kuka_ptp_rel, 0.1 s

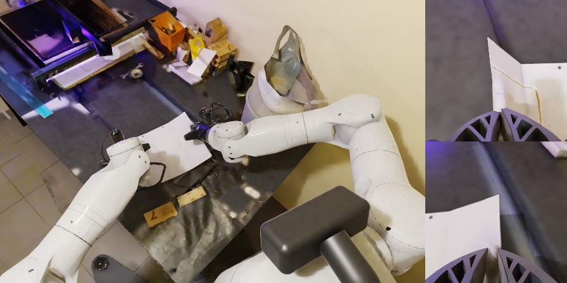R joints -17 -48 -22 -98 107 -3 -49, 520 -127 93, 72 6 -69, 8 -100 -1, 9. L joints 48 -51 -26 -98 -105 26 64, 507 130 98, 54 -2 -84, 6 -100 7, 9. Camera 68 182 940, 38 -35 -86, -43 -89 17

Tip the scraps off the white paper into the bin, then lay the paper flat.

R: PTP_REL {A1 -1.94, A2 -1.64, A3 -0.43, A4 2.97, A5 -0.65, A6 -1.35, A7 1.25}
R: GRIP(0.0)
L: PTP_REL {A1 1.03, A2 -0.07, A3 0.47, A4 2.30, A5 1.74, A6 -0.15, A7 -2.03}
L: GRIP(0.0)
